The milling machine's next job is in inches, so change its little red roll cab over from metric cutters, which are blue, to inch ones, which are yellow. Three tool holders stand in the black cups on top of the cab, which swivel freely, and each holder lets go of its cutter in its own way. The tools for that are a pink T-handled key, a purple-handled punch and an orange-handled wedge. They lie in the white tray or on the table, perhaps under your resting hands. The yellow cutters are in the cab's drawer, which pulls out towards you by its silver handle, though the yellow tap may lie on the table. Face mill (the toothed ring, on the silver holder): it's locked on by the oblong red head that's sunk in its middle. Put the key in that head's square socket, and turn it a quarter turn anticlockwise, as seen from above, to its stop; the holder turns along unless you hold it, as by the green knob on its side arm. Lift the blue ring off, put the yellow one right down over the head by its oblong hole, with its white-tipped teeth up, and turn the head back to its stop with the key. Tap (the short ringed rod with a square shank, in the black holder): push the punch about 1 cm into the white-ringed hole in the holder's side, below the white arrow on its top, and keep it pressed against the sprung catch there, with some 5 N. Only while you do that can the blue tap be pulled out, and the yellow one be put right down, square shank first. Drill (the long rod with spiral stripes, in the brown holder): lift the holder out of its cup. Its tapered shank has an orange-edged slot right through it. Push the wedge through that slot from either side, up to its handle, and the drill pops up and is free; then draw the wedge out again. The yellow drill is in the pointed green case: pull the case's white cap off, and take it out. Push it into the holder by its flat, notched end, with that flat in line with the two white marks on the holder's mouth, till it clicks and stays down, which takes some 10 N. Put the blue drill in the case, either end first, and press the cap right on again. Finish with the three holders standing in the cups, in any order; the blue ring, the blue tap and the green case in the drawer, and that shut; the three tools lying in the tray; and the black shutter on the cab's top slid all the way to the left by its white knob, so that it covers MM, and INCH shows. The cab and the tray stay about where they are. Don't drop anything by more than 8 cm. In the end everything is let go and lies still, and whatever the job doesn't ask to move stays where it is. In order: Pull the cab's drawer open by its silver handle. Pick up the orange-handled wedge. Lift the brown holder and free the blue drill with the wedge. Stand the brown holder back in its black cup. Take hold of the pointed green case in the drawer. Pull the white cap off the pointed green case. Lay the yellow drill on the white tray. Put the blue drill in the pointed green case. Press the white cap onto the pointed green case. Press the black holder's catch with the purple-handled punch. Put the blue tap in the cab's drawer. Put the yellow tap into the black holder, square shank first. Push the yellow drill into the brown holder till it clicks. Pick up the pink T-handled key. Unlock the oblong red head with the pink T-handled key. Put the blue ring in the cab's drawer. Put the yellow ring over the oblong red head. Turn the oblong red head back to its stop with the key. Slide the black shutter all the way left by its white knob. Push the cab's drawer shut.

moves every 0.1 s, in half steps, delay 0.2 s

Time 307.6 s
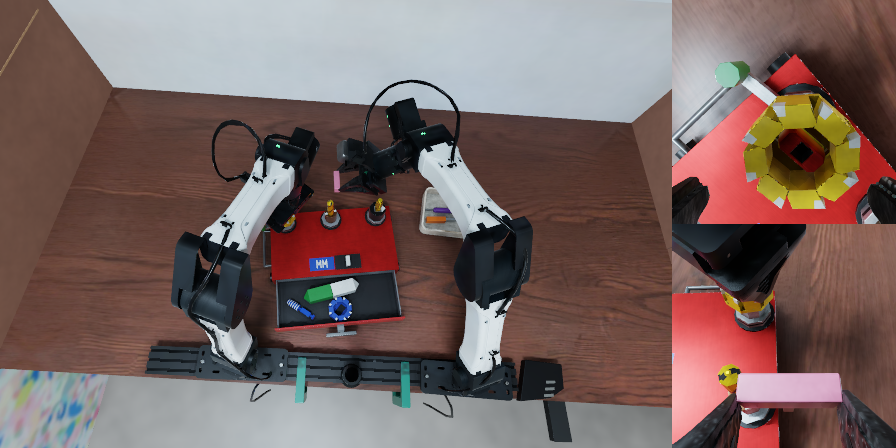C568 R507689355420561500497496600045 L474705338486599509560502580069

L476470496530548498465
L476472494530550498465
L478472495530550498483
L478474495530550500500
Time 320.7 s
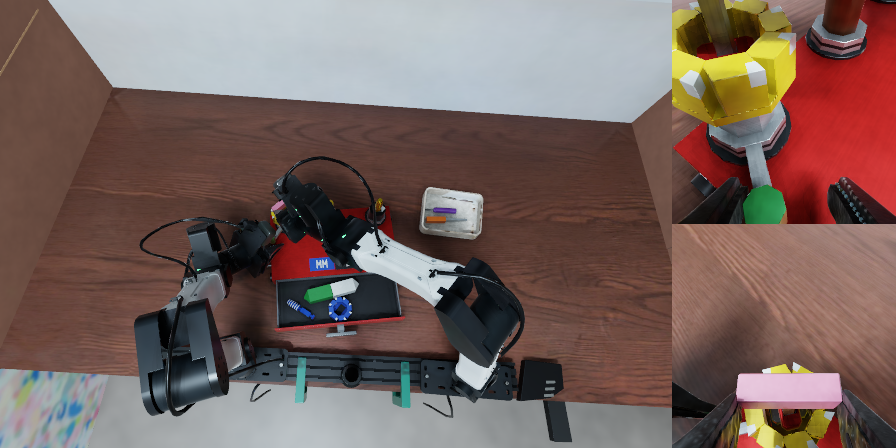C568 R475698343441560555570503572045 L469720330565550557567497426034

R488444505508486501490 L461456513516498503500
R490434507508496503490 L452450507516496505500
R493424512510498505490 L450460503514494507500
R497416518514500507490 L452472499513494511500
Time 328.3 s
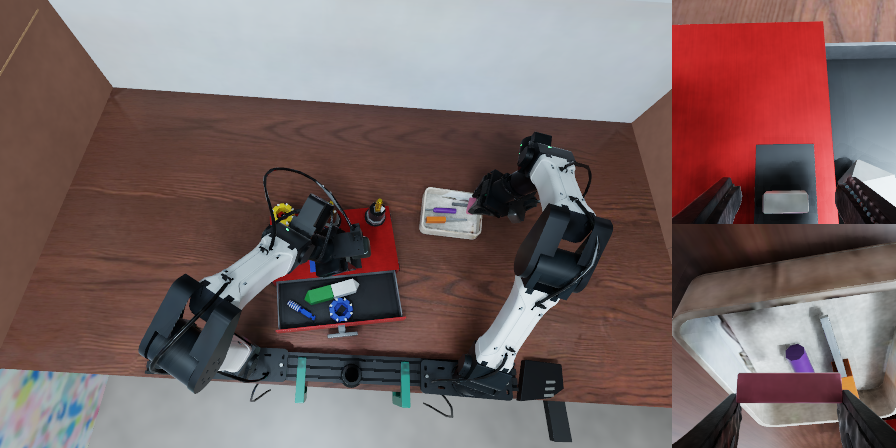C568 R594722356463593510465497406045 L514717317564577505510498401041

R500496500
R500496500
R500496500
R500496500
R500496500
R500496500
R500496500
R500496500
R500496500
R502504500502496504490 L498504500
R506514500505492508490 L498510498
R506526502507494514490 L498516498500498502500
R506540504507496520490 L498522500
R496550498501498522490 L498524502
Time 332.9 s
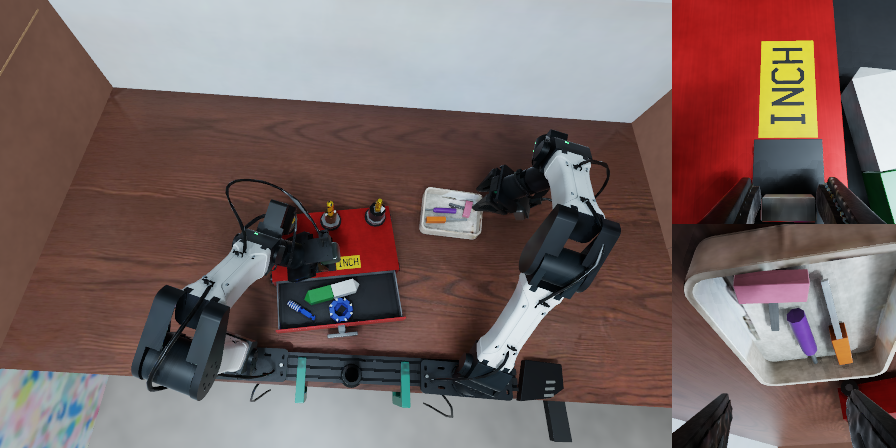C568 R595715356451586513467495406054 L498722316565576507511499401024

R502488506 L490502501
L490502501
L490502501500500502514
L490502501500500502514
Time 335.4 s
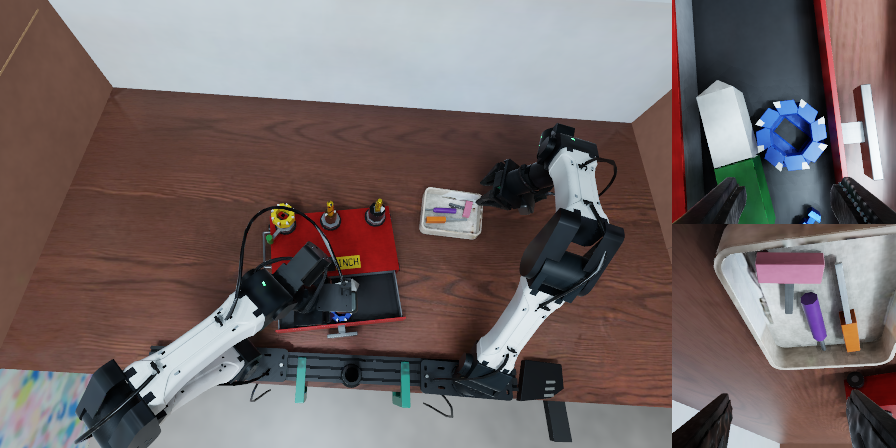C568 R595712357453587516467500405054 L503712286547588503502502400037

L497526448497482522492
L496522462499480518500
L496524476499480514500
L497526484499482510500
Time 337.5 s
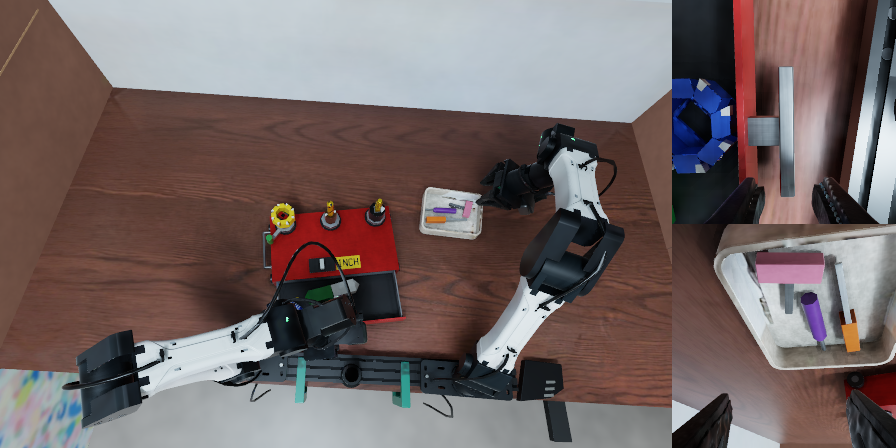C568 R595712357453587516467500405054 L503722274534594504511500401020

hold
hold
L498508498
L496514498498500502500
L492526497
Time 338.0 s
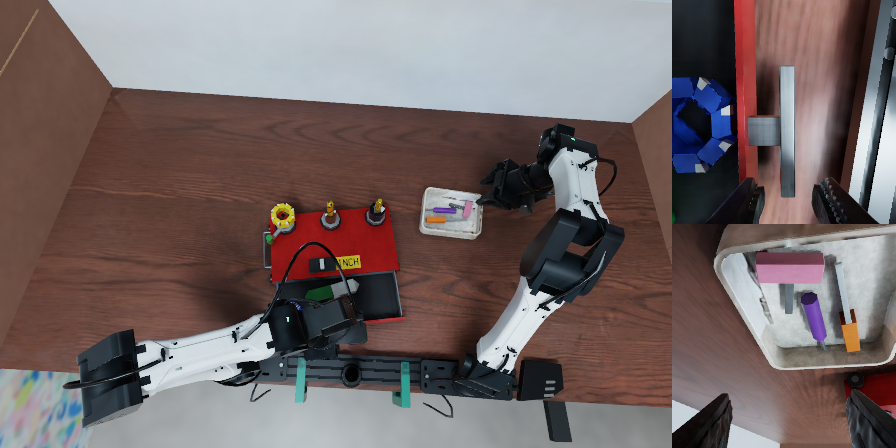C568 R595712357453587516467500405054 L503722274534594504511500401020

L494532496
L494532498
L496530500500500502500
L500520500
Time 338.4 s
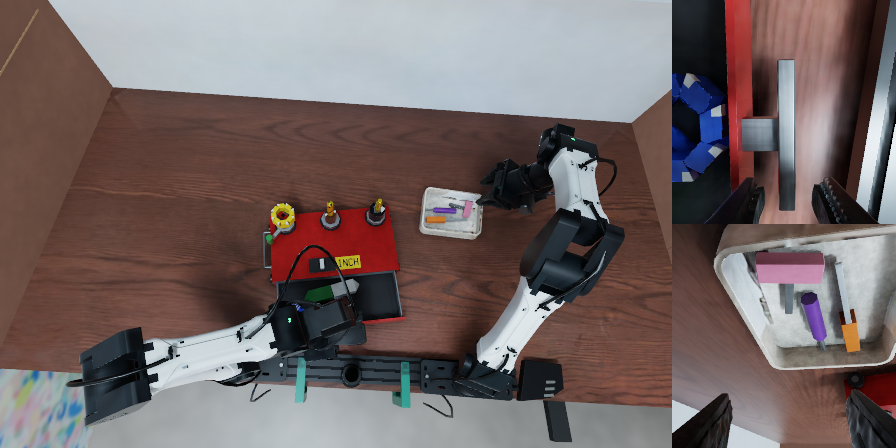C568 R595712357453587516467500405054 L503727274533594504511500401020

L500512500
L500506500
hold
L498502500500500500480
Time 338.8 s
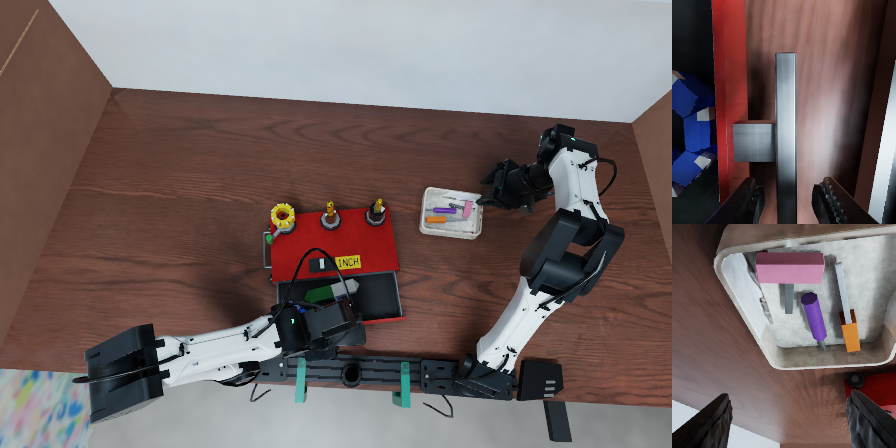C568 R595712357453587516467500405054 L503730274533594504511500401020

L498502500500500500480
L500500500500500500492
L500502500500502500492
L500500500500502500492
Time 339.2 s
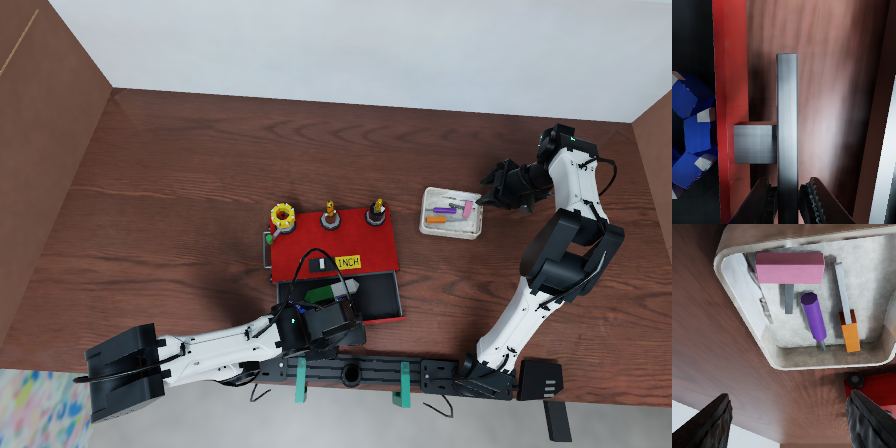C568 R595712357453587516467500406054 L503730274533594504512500401009

L504496500500502498492
L510492501500502494492
L513486517499502492492
L516482531499502492492
L514482555499502492492
L511482571499502492492
L509482582501502492492
L509482582501502492492
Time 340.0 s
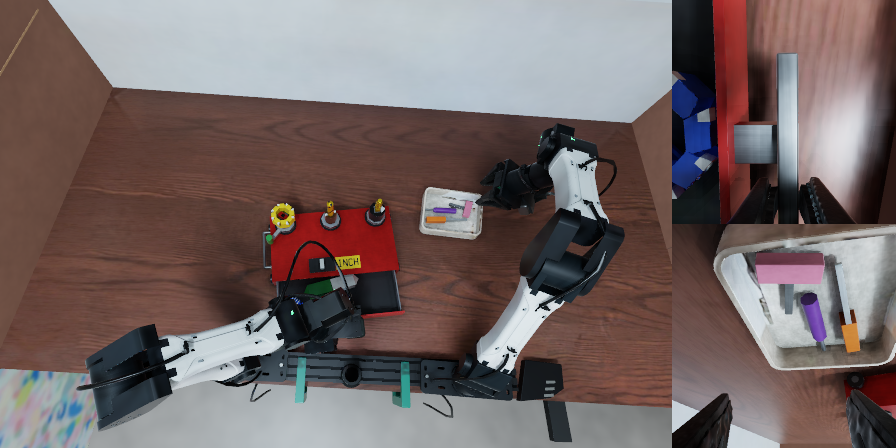C568 R595712357453587516467500406054 L502730280533594504512500401009

L507482584501502492492
L508482588504504494492
L505484584506504494492
L505484578508504495492
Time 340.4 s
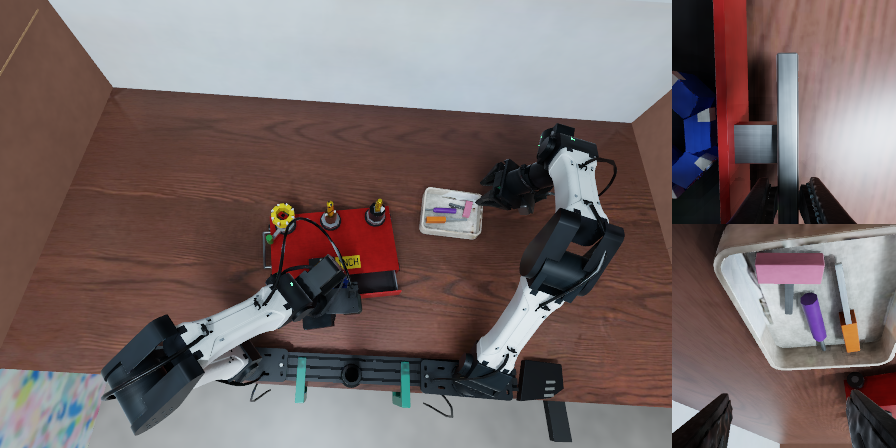C568 R595712357453587516467500406054 L501730293534594504512500401009

L500490558504502498492
L495496542502500500492
L498498526
L497500516500502500492
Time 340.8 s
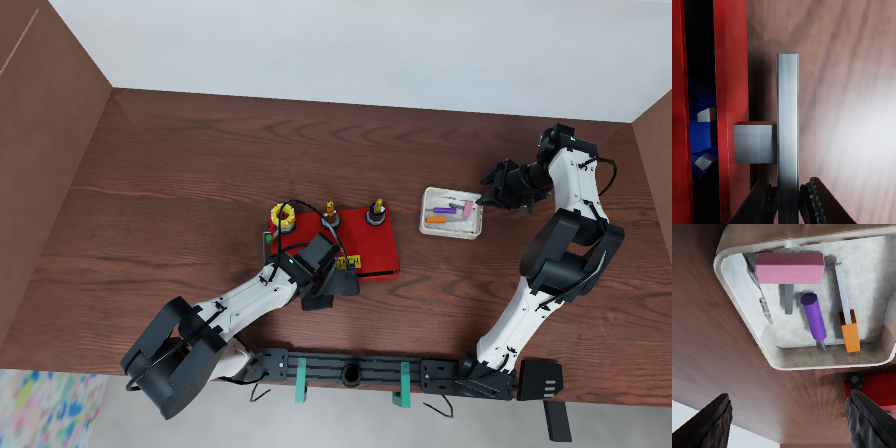C568 R595712357453587516467500406054 L500730301534594504512500401009

L499500512
L499500512
L499500510
L499500510
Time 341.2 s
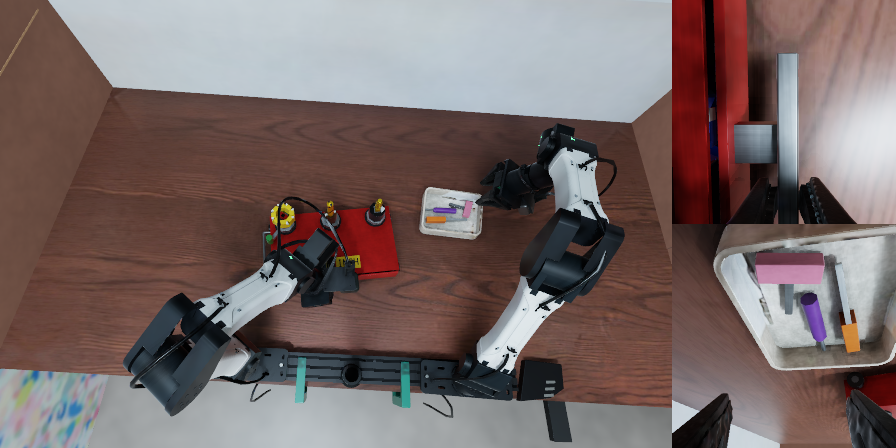C568 R595712357453587516467500406054 L500730301534594504512500401009

L499500510500500502514
L499500508500500502510
L499500508500500500507
L503492510
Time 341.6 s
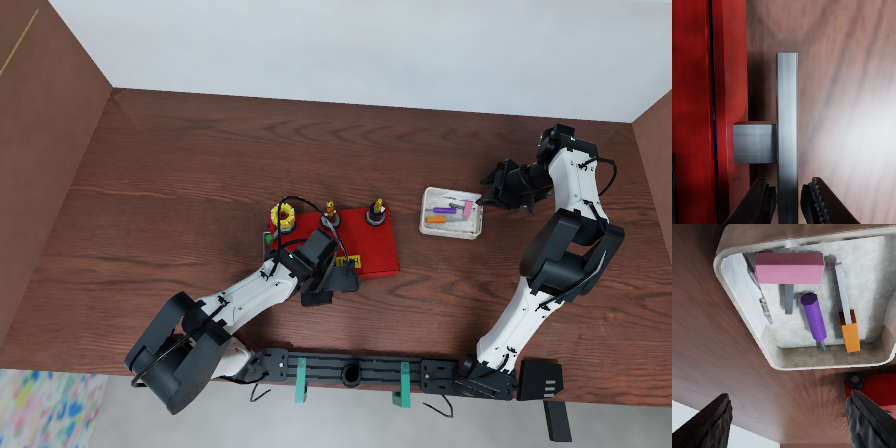C568 R595712357453587516467500406054 L500731301532595503512499401020

L507490508
L508490505
L508486505504500496500
L509482507506500496500
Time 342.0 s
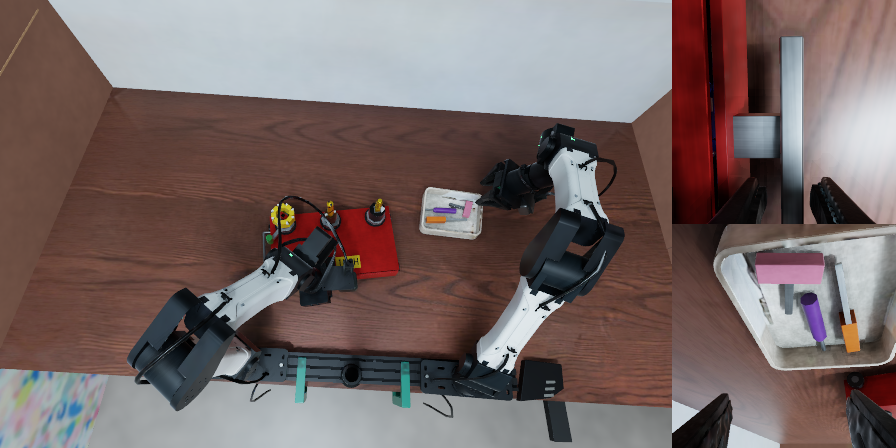C568 R595712357453587516467500406054 L499731302532595503511499401019

L509464509508500493500
L511448511510500493500
L505428512509500491500
L499420510507498491500
L485414515507498486540
L477414516505502478540
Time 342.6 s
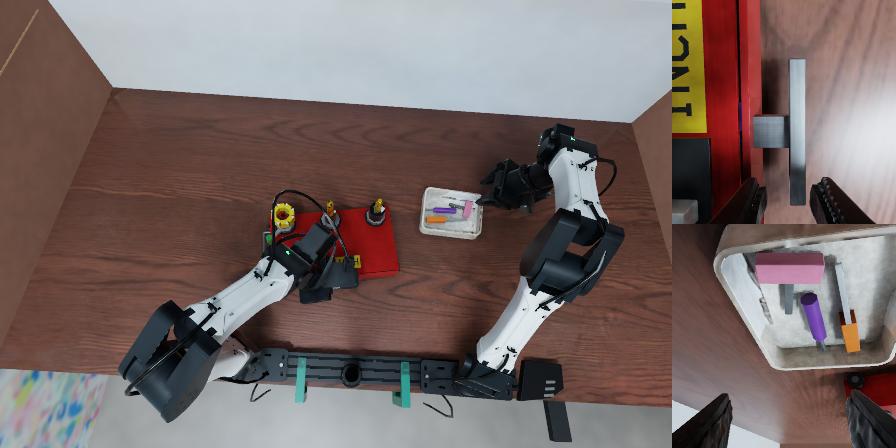C568 R595712357453587516467500406054 L499722303534594506512502401019

L469420512502508468520
L470422508501516458500
L476422504501524452500
L482418503502530446500
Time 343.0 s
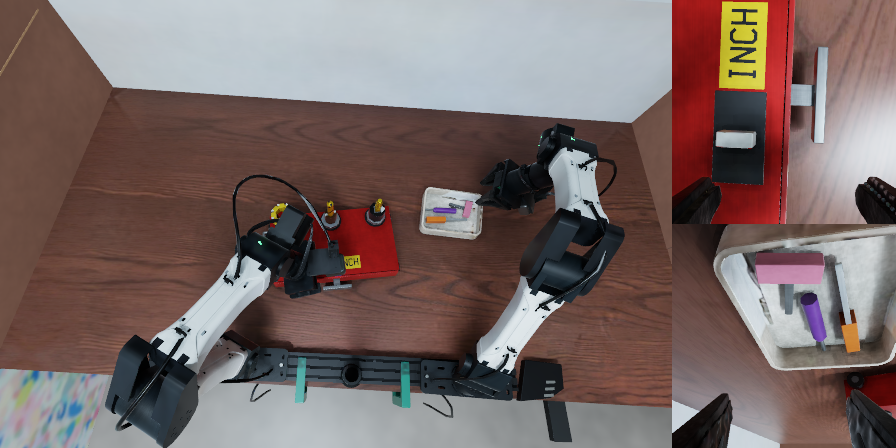C568 R595712357453587516467500406054 L491710307543590507517500401059

L492412501506534443500
L496412500510536441500
L508428497515534449500
L516444499519532459500
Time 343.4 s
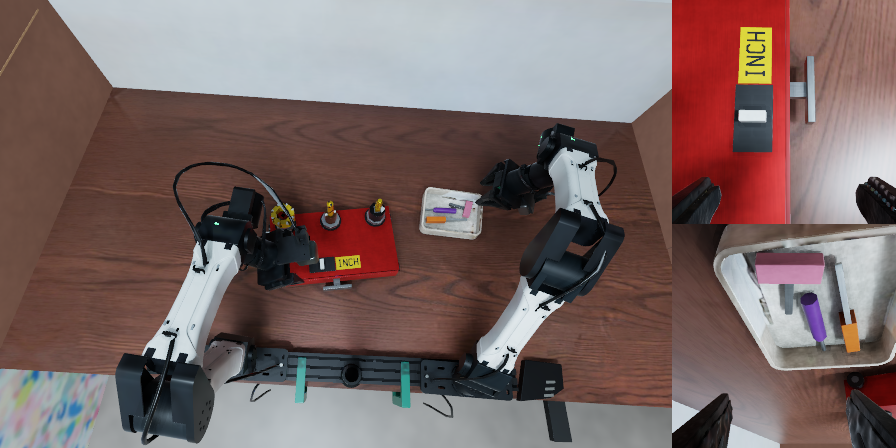C568 R595712357453587516467500406054 L484698307563578498508491401059

L520464499518524471500
L516478501513514481500
L512486499507506488500
L510490499501502490500
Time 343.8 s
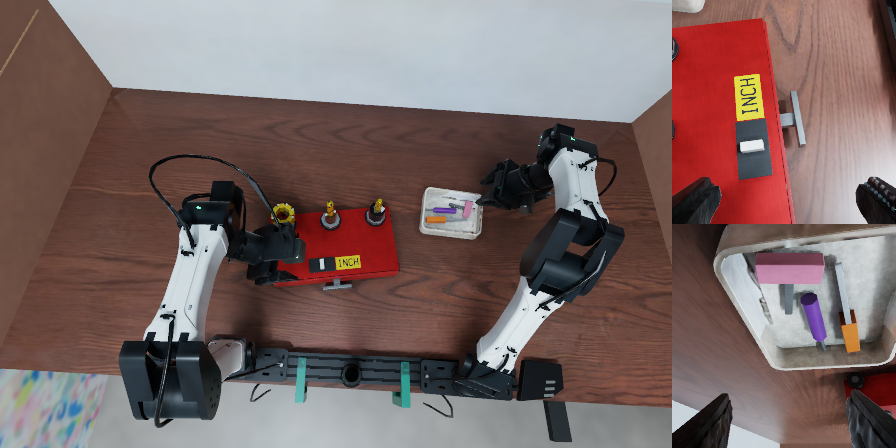C568 R595712357453587516467500406054 L485693307573569495495499400059

L508490499499500492500
L508492499499500492500
L506494500498500494500
L504496500
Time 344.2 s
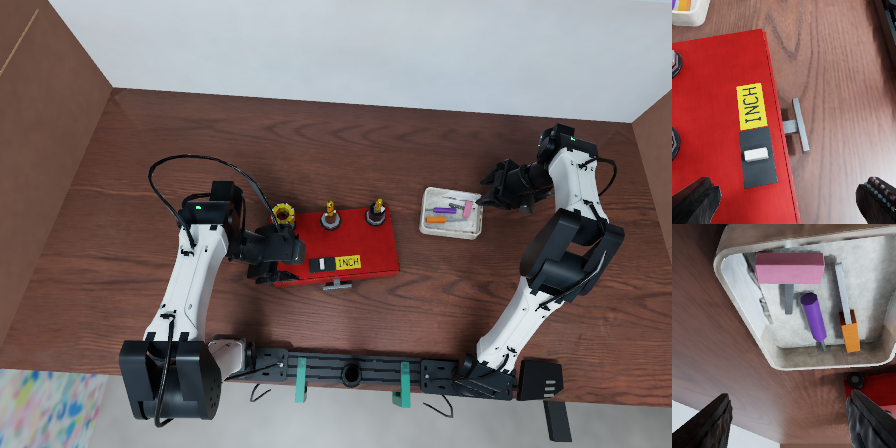C568 R595712357453587516467500406054 L486692307574567496493501400059

hold
hold
hold
hold
